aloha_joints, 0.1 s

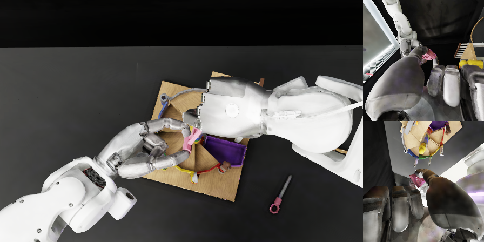R joints 140 -34 -49 108 -99 -22 16, 410 -4 346, 24 25 -94, -33 -89 -32, 5, tips -43 -88 190, -40 -98 190, -26 -77 96, -8 -80 90, 10 -86 79. L joints 42 -64 27 120 -30 -10 5, 360 28 316, -7 -99 12, 84 -12 -54, 28, tips -47 77 193, -46 114 194, -25 79 99, -6 81 93, 14 87 84. Camera 260 33 1030, 20 0 -98, 2 -100 0
[0.736, -1.122, 0.479, 2.093, -0.532, -0.182, 0.095, 0.29, -0.047, 0.077, 0.193, -0.046, 0.114, 0.194, -0.025, 0.079, 0.099, -0.006, 0.081, 0.093, 0.014, 0.087, 0.084, 2.451, -0.589, -0.849, 1.889, -1.726, -0.391, 0.279, 0.05, -0.043, -0.088, 0.190, -0.040, -0.098, 0.190, -0.026, -0.077, 0.096, -0.008, -0.080, 0.090, 0.010, -0.086, 0.079]

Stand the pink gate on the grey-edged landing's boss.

[0.736, -1.125, 0.480, 2.093, -0.531, -0.180, 0.097, 0.43, -0.049, 0.073, 0.195, -0.048, 0.118, 0.195, -0.025, 0.079, 0.099, -0.006, 0.081, 0.093, 0.014, 0.087, 0.084, 2.451, -0.590, -0.849, 1.888, -1.725, -0.391, 0.280, 0.00, -0.043, -0.087, 0.190, -0.040, -0.098, 0.190, -0.026, -0.077, 0.096, -0.008, -0.080, 0.090, 0.010, -0.086, 0.079]
